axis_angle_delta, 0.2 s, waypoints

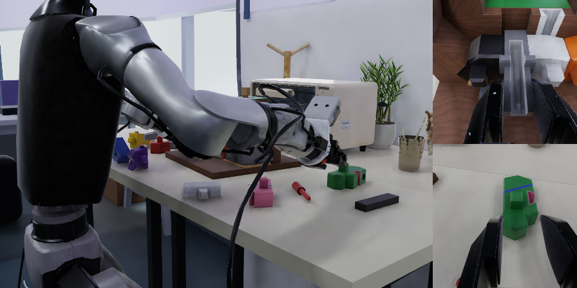R 381 -210 60, 89 25 -38, 28 -96 0, 32. L 312 128 48, 87 -7 -48, -8 -100 1, 22. Camera -232 -733 236, 55 81 -19, 83 -56 0

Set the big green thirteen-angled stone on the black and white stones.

right position: 0.1 0.1 0.0; rotation: 0.30 -0.69 0.66 0.2; gripper: 3.3
left position: 0.0 0.0 0.0; gripper: 0.9
